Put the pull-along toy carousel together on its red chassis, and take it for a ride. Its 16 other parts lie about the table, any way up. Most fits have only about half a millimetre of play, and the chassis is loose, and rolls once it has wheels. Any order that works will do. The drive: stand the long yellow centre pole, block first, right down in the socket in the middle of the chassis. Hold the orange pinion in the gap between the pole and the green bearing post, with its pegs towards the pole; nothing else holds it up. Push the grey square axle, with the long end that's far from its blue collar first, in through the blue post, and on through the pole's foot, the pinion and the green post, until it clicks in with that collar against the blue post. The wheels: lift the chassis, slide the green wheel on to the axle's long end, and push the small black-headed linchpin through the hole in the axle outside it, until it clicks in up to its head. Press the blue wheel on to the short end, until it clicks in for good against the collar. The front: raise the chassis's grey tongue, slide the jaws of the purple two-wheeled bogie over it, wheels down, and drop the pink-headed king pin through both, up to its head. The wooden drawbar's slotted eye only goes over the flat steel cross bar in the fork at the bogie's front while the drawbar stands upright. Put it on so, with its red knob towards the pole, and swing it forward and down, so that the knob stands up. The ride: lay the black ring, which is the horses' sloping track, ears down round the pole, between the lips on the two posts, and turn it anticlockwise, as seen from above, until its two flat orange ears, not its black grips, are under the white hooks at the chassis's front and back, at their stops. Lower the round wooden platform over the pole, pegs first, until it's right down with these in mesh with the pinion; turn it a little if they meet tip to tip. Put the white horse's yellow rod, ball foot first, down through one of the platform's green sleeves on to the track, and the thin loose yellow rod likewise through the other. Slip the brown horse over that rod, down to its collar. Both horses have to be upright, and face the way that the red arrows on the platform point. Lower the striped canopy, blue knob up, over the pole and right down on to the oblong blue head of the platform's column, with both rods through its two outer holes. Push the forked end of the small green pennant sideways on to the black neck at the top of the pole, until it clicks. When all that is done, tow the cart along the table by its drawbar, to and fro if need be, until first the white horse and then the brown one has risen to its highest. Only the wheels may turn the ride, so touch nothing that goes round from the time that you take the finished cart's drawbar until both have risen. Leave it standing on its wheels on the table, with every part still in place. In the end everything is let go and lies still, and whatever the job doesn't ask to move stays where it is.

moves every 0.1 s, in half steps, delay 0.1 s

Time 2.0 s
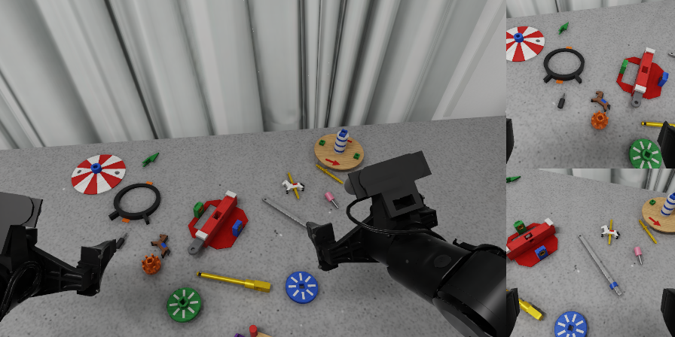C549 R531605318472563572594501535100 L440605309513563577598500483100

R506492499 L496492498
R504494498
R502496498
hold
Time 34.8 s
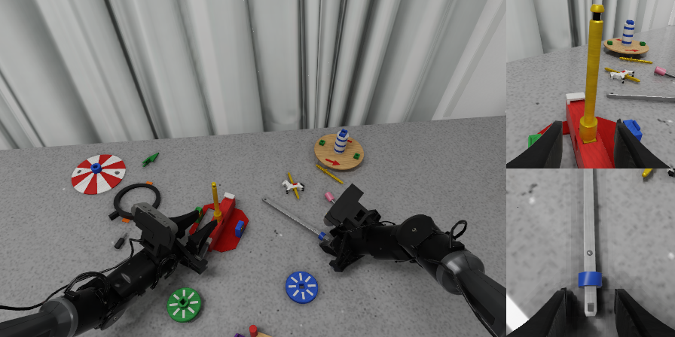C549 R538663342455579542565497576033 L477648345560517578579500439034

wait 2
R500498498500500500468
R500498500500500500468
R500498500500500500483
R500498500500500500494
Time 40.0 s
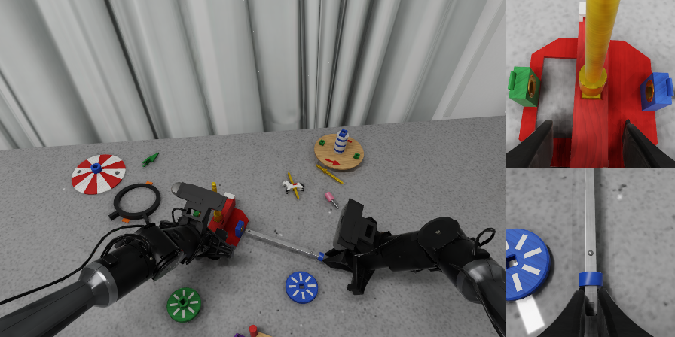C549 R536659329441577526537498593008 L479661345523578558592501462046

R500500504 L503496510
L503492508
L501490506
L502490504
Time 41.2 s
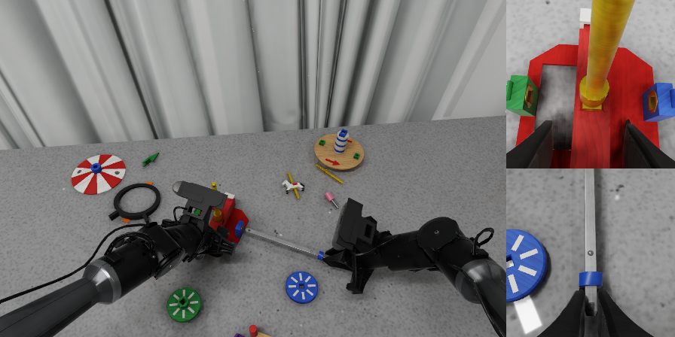C549 R535659330442577526538497593008 L480661346524577559593500462046

L500498500500500500460
L500498500500500500470
L500498500500500500480
L500498500500500500480
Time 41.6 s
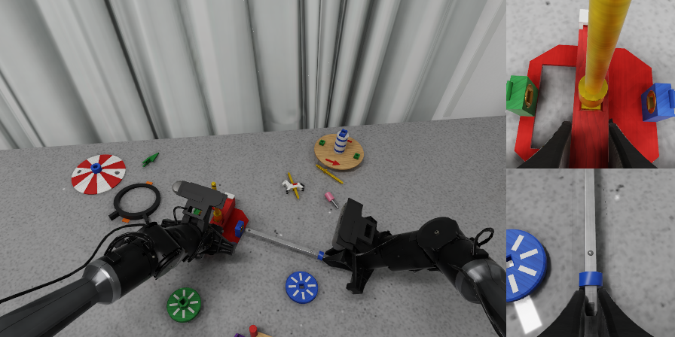C549 R535659330442577526538497593008 L480661346524577560593500462022

L500500500500500500480
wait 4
R496500502496500502494
R492500503494500501494
R492498503
R494494503
R498494502
R500496500
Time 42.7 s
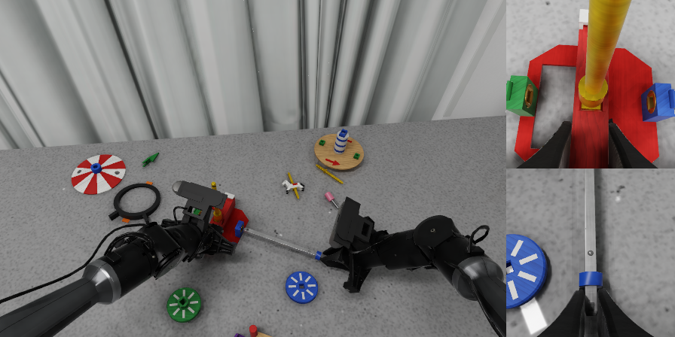C549 R534660330441577525539500592008 L480661346524577560593500462022

R500496500
R500496500
hold
hold
hold
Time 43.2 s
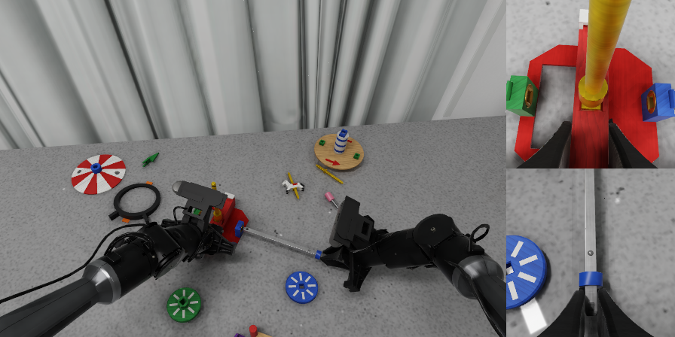C549 R534659330441577525538499592008 L480661346524577560593500462022

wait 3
R496500504
R489500505
R483498506
R489500507
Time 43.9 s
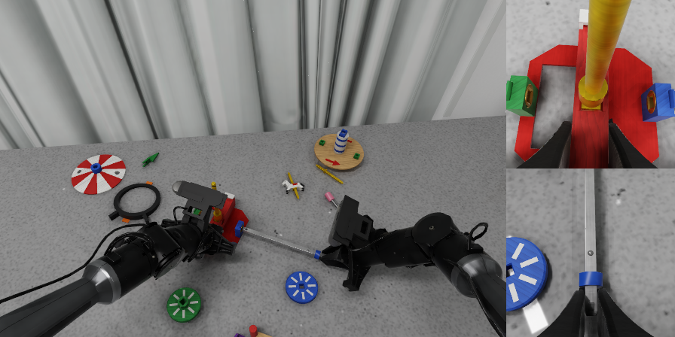C549 R534659330441577524538500593008 L480661346524577560593500462022

R489500509
R487500509
R485498511
R487500509
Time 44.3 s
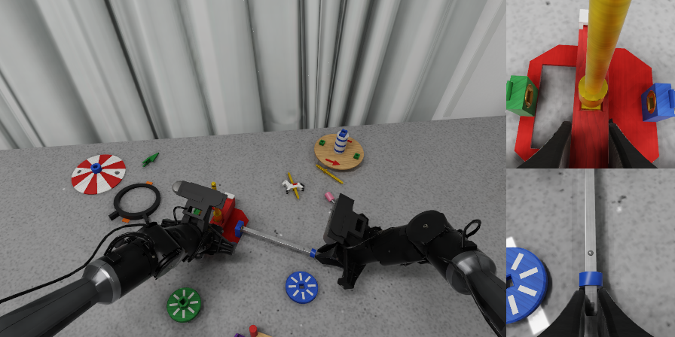C549 R532659331441577524538501592008 L480661346524577560593500462022

R487500509
R487500509
R485500509
R489500507
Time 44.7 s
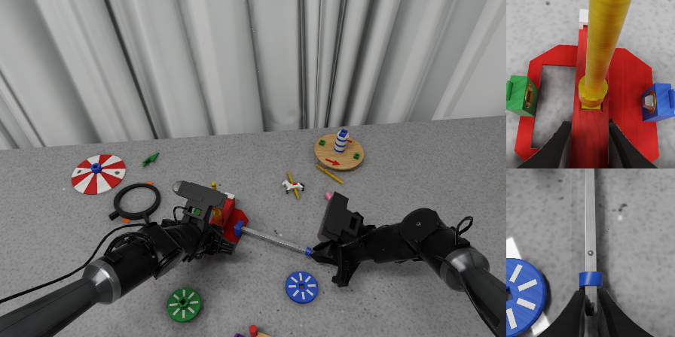C549 R529659332441577523538501592008 L480661346524577560593500462022

R487500509
R485500509
R483500510
R489500509
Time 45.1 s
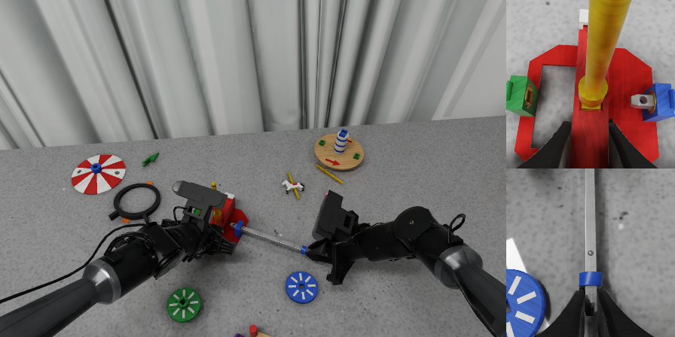C549 R527659333441577523538501592008 L480661346524577560593500462022

R489500509
R487500509
R485500511
R489498509
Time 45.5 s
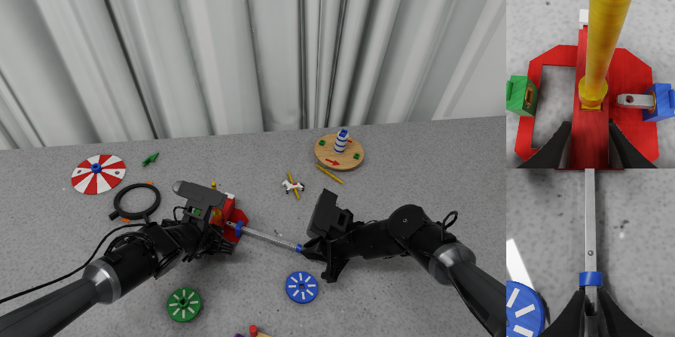C549 R525659334441577523538502592008 L480661346524577560593500462022

R489498509
R487498509
R485498511
R489498509
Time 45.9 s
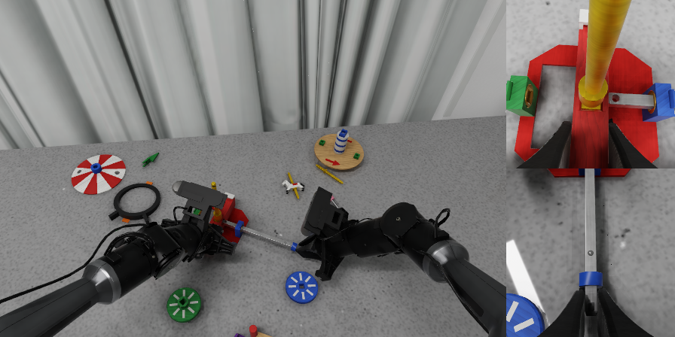C549 R523659335441577523538502592008 L480661346524577560593500462022

R489498509
R489498509
R485498511
R489498509
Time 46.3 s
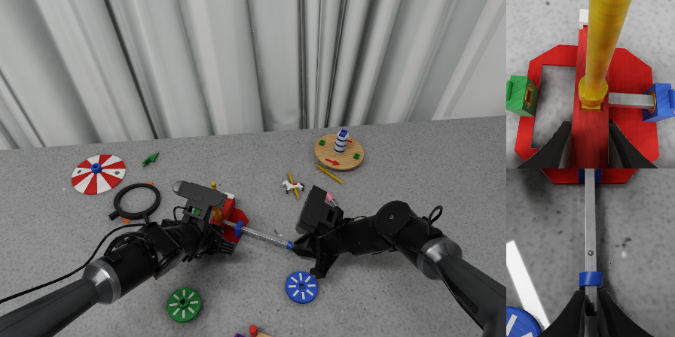C549 R520659336441577523538502592008 L480661346524577560593500462022

R495498508506500499494
R500498504506500499494
R502498504506500499494
R502498504506500499494
R502498504506500499494
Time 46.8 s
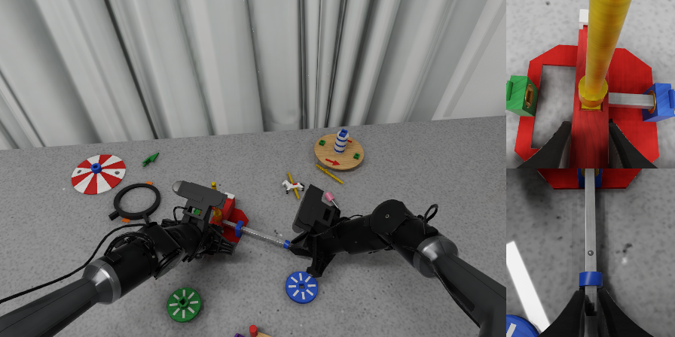C549 R520659336441577523538502592008 L480661346524577560593500462022

hold
hold
hold
hold
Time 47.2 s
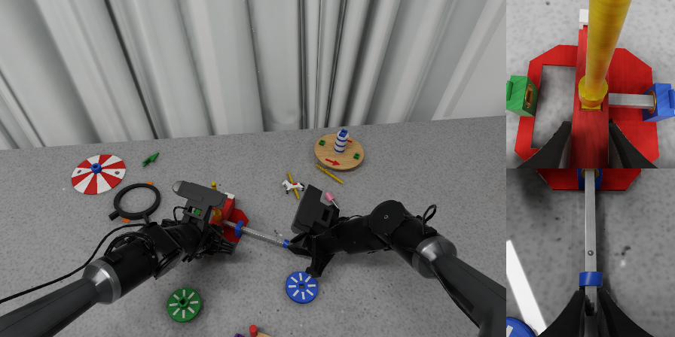C549 R519659336441577524538500593008 L480661346524577560593500462022

hold
hold
hold
hold
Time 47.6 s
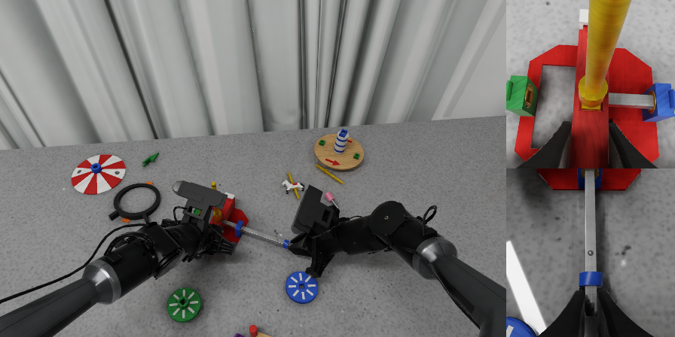C549 R519659336441577524538500592008 L480661346524577560593500462022

hold
R500500500500500500527 L500500500500500500517
R500500500500500500527 L500500500500500500517
R500500500500500500518 L500500500500500500513
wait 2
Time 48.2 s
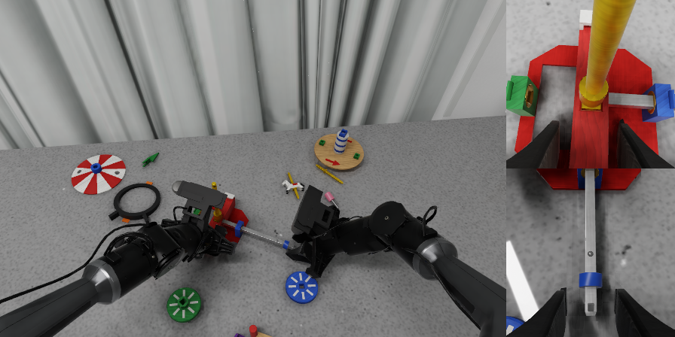C549 R519659336441577524538500592033 L480660346524577560593500463038

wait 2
R521472492 L488466473
R542446484 L479430446
R538454485 L481444450
R521474494 L491482465496502504500
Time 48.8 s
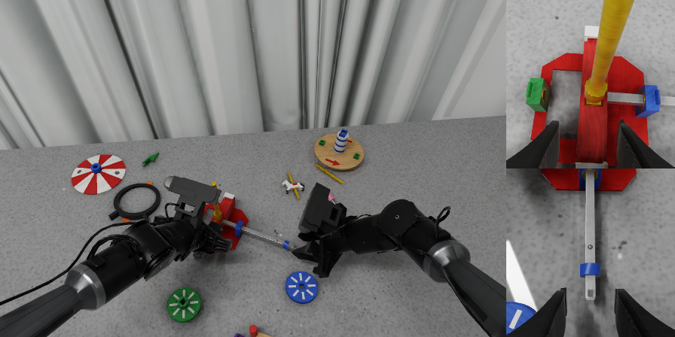C549 R523655335441577525538499593033 L478651344525574562593500463038

R506490499 L498516480493502505500
R504496502 L499528486491502507500
R504494504 L501526488493502505500
R504494504 L501522488493502505500
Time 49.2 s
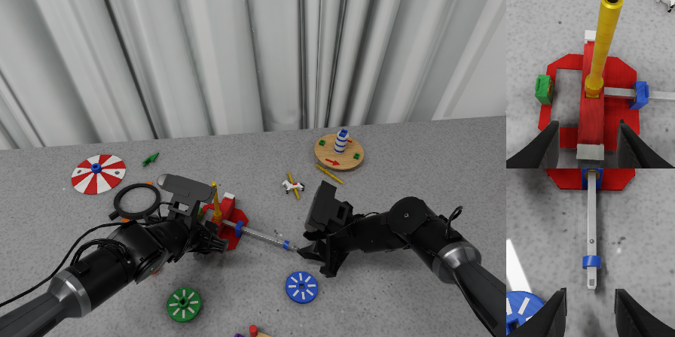C549 R524653334441577524537499593033 L477649341525574562593500463038

R502496502 L501520490496502504500
L501514494
L500510498
L502506500
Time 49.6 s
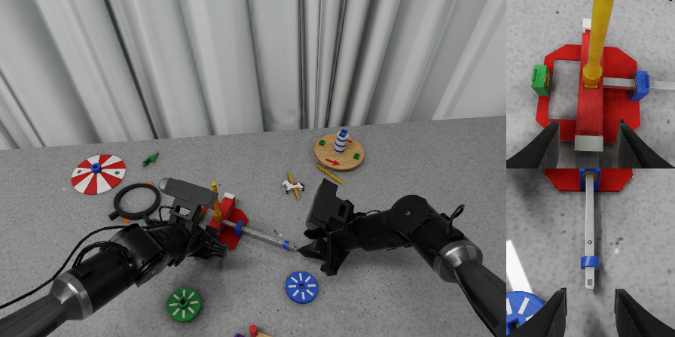C549 R524652334441577524538500593033 L477650340524576561593500463038

L500504500
hold
hold
hold
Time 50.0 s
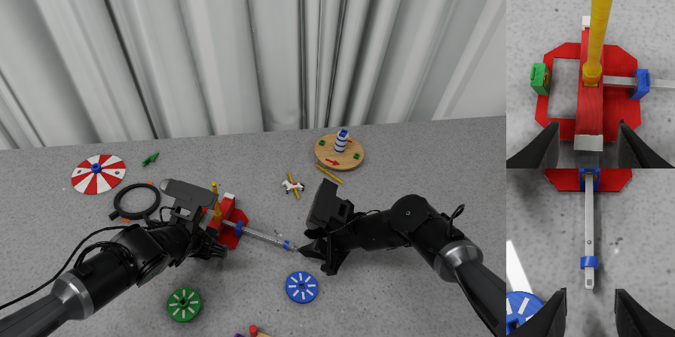C549 R524652334441577524538500593033 L477651340524576560593501462038

hold
R469460505500498498500 L475464472
R439416510 L449428441500498502500
R405398509500500496523 L417402418498496504500
R387402502501500494523 L400394406496494502500
R376424498500504496511 L384414405492494503500
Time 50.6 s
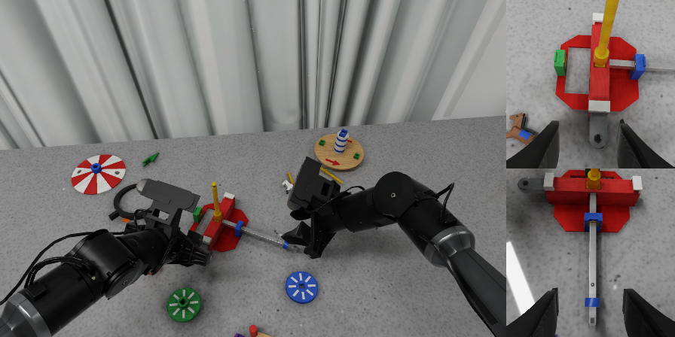C549 R511637336442578523536499593055 L467637328523576560593501463038

R369436500502508498500 L374432406487494507500
R360454495504512502500 L385452415485498507500
R354466492508512505500 L399464422485502507500
R352492488509512509500 L430480437487506505500
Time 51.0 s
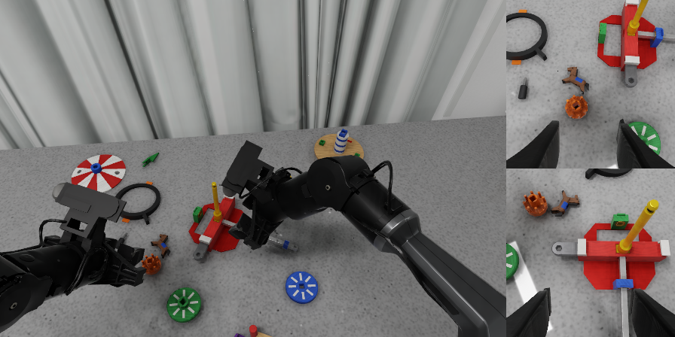C549 R492631333445580522537500593055 L449625315520579558594501465038

R352506490511512513500 L455488448488506503500
R364530489511510513500 L481498470490504501500
R376546491513508513500 L495506489492502499500
R402550495515506513500 L502508502
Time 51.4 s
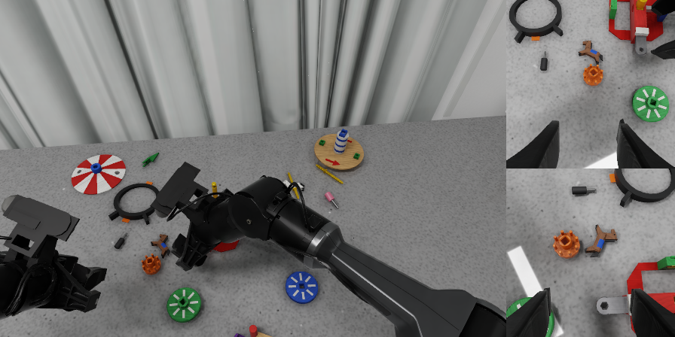C549 R469639328446581522542503591055 L441621307520581555593502462038

R424548499515504511500 L505508507
R447538503515502511500 L505508507
R461528504515500509500 L505510507494498497500
R473500508517500510500 L503508506
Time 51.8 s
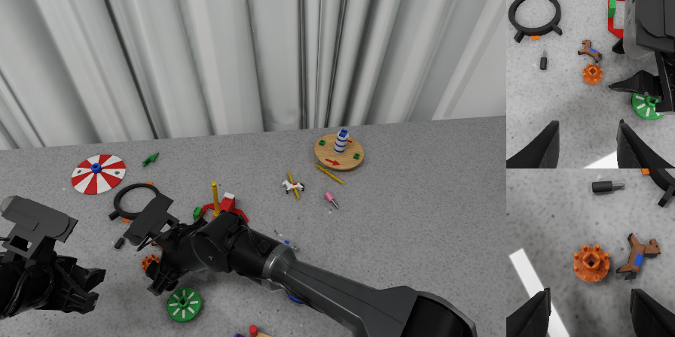C549 R458654325447582522544505590055 L441621307521581555592502462038

R481478510517500512500 L503508506
R487464513517498512500 L502504504
R489462513517498512500
R489462511517498512500
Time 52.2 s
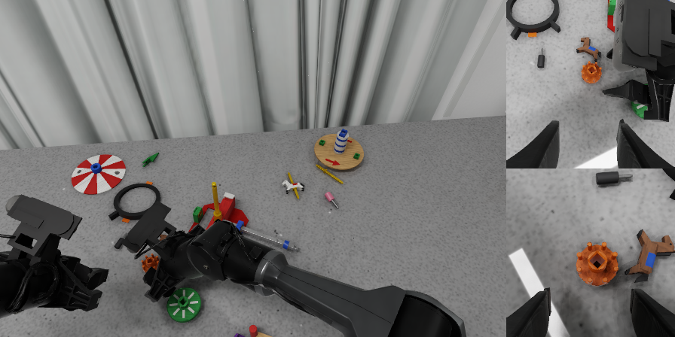C549 R457656324447582522545505589055 L441622307521582553593501462038

R489462513517498510500
R489464509515498509500
R493468507513498507500
R496476504507498507500
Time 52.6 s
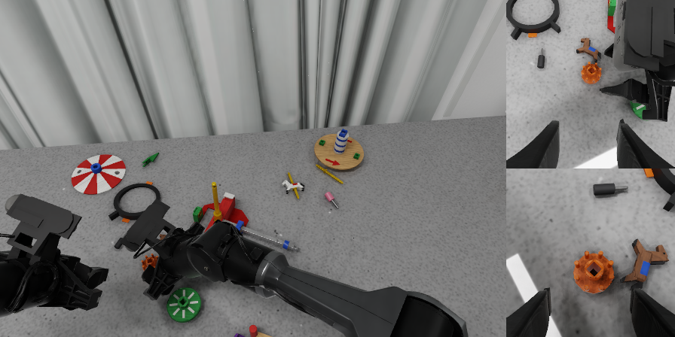C549 R456654326445579526544502590055 L441622307521582553593501463038

R498488502
hold
hold
hold
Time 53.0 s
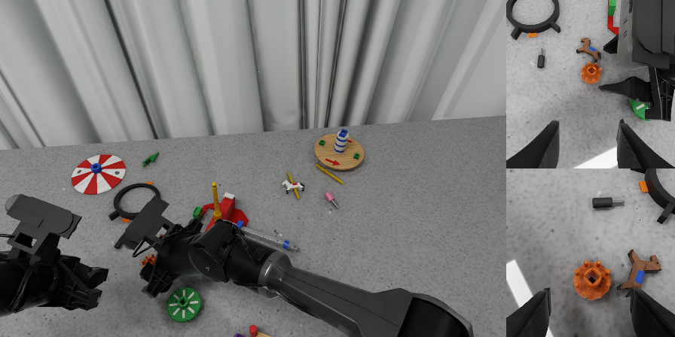C549 R456652326443577528543500590055 L441622307521582553593501463038

R491512505
R483522510500502500500
R477530514
R472536516
R474528516
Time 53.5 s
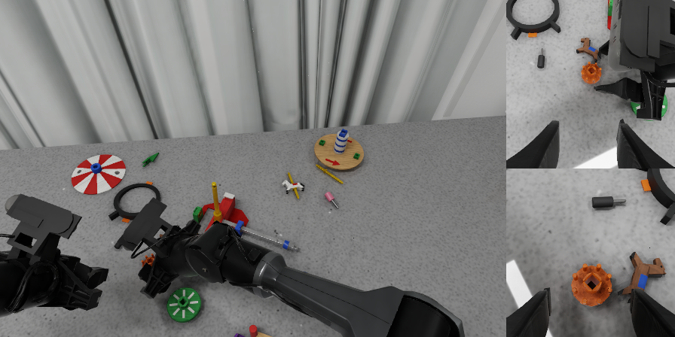C549 R454655327443577528544500590055 L441622307521582553593501463038

R477520514502502502500
R483514510
R485508509
R489504507
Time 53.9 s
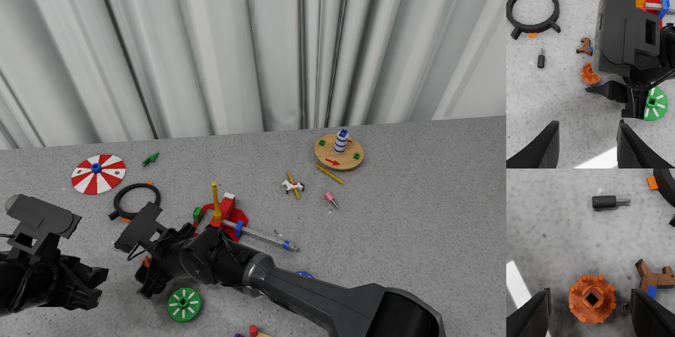C549 R451659328443577528544500590055 L441622307521582553593501463038

R491500505
R494498503
R494498503
R494498503
R494498503
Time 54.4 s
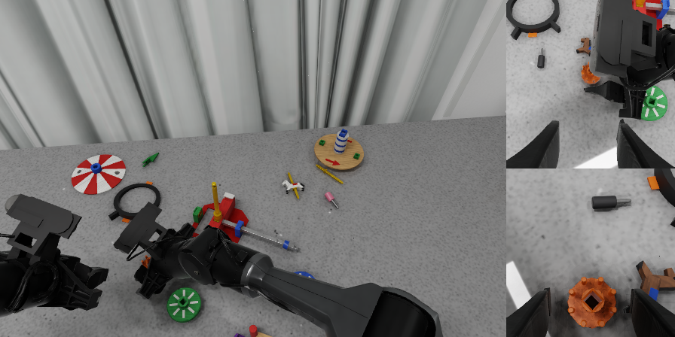C549 R451660329443577528544500590055 L441622307521582553593501463038

R494498503
R496500502
hold
hold
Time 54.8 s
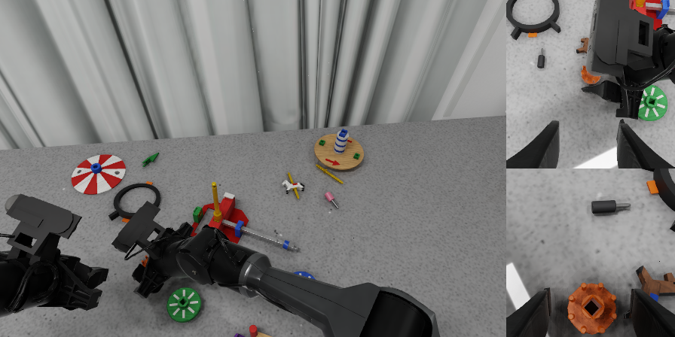C549 R450660329443577529544500590055 L441622307521582553593501463038

R500500500500500500460
R500498500500500500460
R500500500500500500460
R500500500500500500470
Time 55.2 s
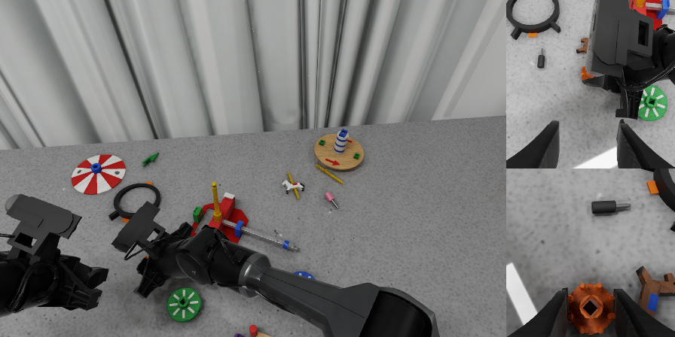C549 R450659329443577529545500590031 L441622307521582553593501463038

R500500500500500500471
R500500500500500500471
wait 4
R500470500
R500440500
R544412504504508502490
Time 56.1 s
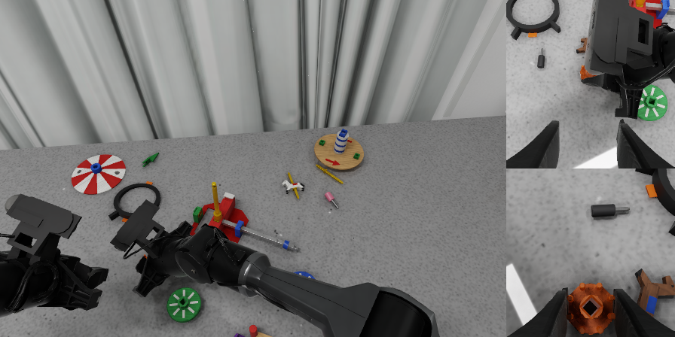C549 R449656330443577529545500590031 L441622307521582553593501463038

R590394506507516507490
R627392514513526513490 L528506505488492477500
R645404521515530515490 L555512511474484453500
R650422524518534518490 L571512517466476439511
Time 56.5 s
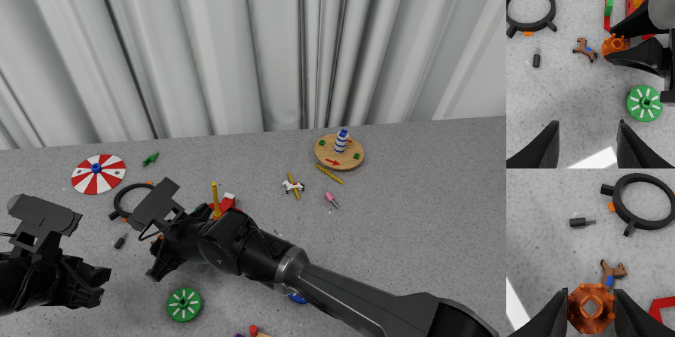C549 R462640330442572538552498585031 L443623308525582551593494465038

R652432524522536520490 L575506519464472432511
R655442522527536529490 L570494523464470430505
R655448520531536535490 L568486526464468430500
R625452518534528547490 L563478532464468430500
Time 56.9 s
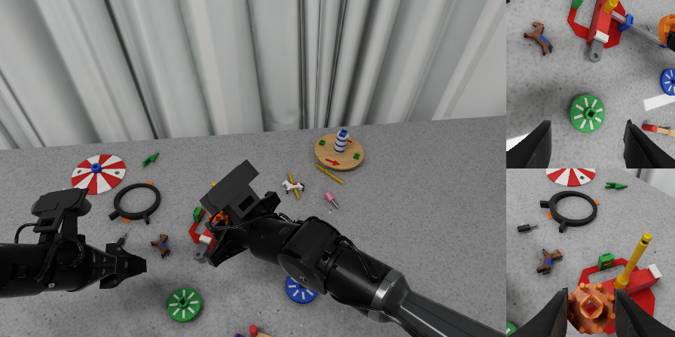C549 R488627333442558558569496572031 L454625311546580539589456486048

R593454515537520556490 L559470536462468428500
R535456517534504563490 L554462541462468428500
R492456521528490567490 L552456545465468426500
R445458529520474568490 L546452548466468429500
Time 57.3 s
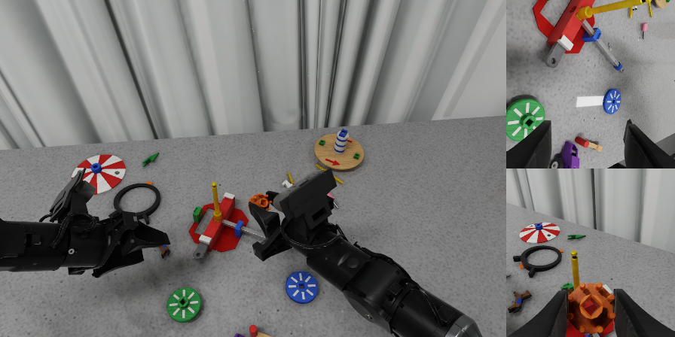C549 R503617335437524574577506564031 L462623318565568535567428516048

R418466537516466566490 L540448548466470431500
R411486546509466559490 L534446549470474435500
R417490553507470555490 L530446547472478437500
R435494550506476547490 L526448545475480441500
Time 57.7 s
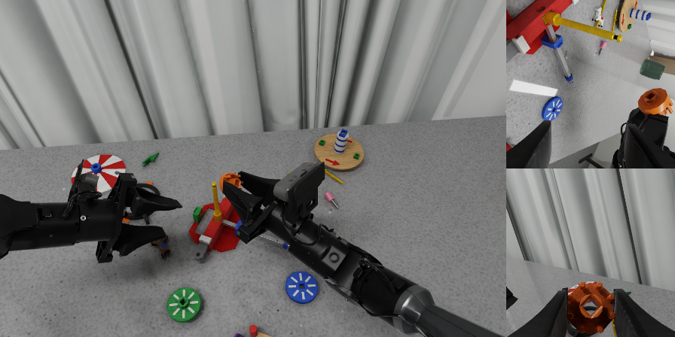C549 R488611342421490561557527578031 L467619330578549538532416544048

R449500548504482539490 L524448540477482446500
R473502532502492524490 L525450534481486450500
R492502521501498512490 L523450530484488454500
R503500512501502508490 L524452524488492459500
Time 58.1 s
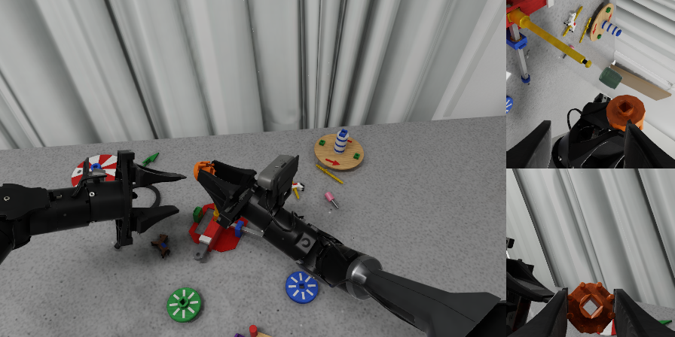C549 R481612346419478554546533582031 L469617341582537544506418557048

R505498511501502506490 L526454519489496463500
R505500511 L530454507493500469500
R505502513 L532454497496502474500
R505502511 L529454487500506478500
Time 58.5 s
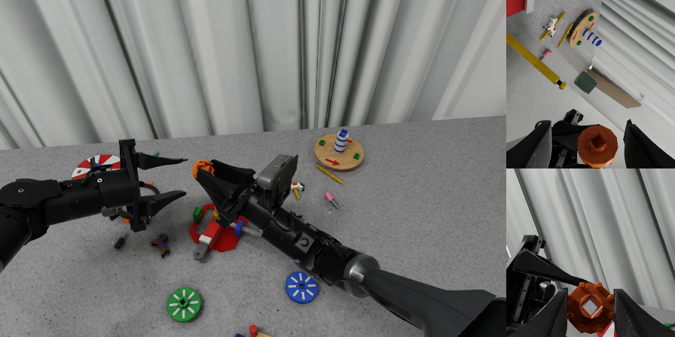C549 R481612346419476554545533583031 L470617348582531549492422562048

R505500509 L524454478502508482500
R506498505 L521454472503510484500
R504498502 L521454470505510486500
L521452470505510486500
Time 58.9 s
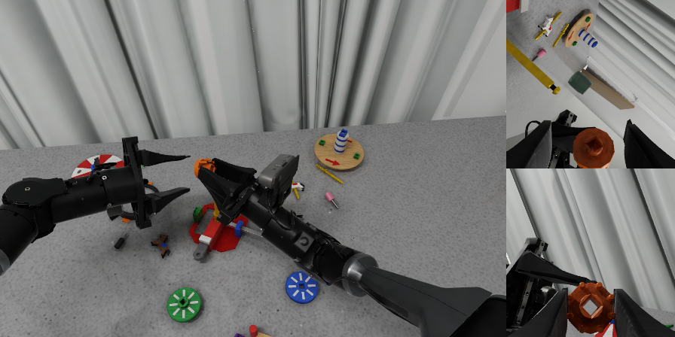C549 R481612347420475555546534582031 L471617349582530549490423563048

L521454470505510486500
L517458469505510488500
L512468475505508492500
L507484485502506496500
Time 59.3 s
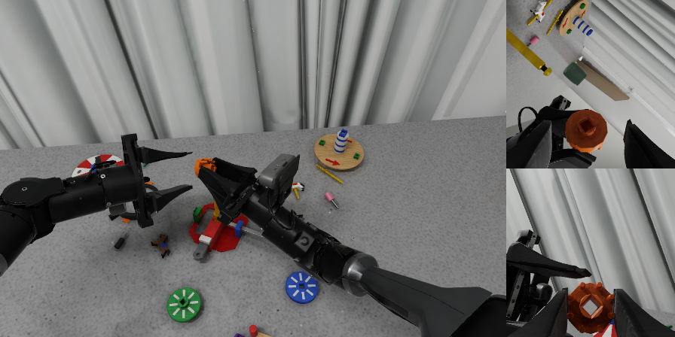C549 R481612347420475555546534582031 L472613347584525548488423562048

L505496492
hold
hold
hold
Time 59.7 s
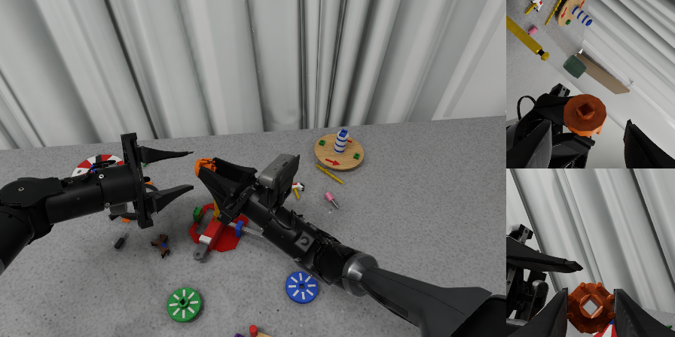C549 R481612347420475555546534582031 L473612345585524547488422562048

hold
L510504505
L521506508
L529508513
L528510521
L520512522
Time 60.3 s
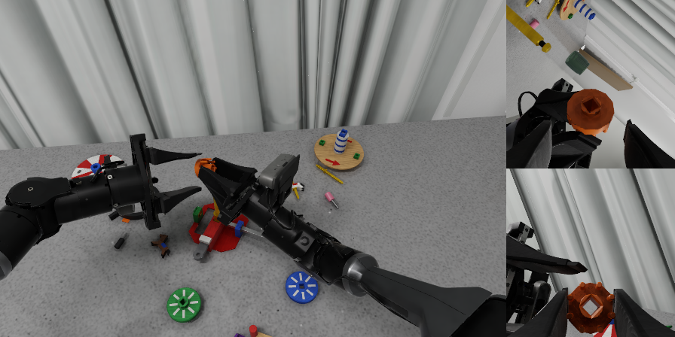C549 R481612347420475555546534582031 L477612345586523545489422562048

L516510522
L510508519
L506506517
L501504514
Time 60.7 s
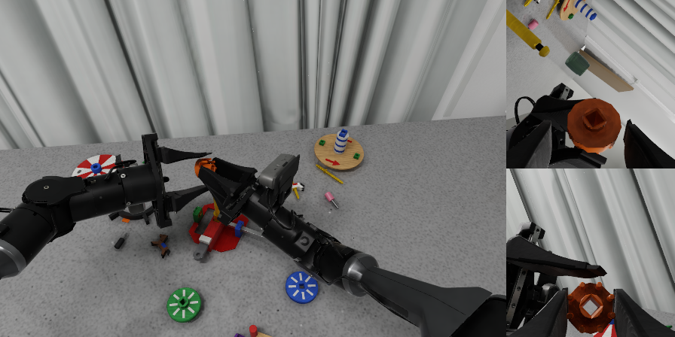C549 R481612347420475555546534582031 L481613346586524545489423562048

L499502512
L497502512
L497502510
L497502508
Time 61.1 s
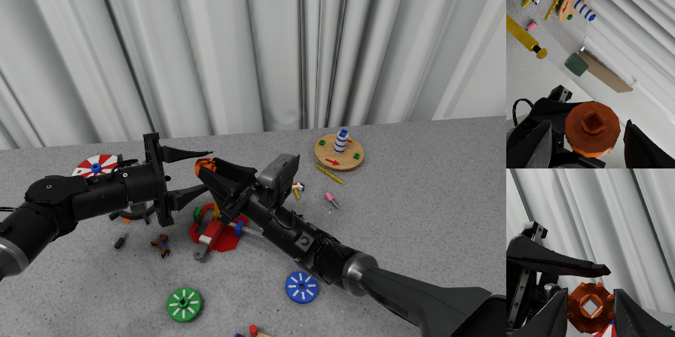C549 R481612347420475555546534582031 L481613347586524546488422562048

L497502506
hold
hold
L500500500500500502460
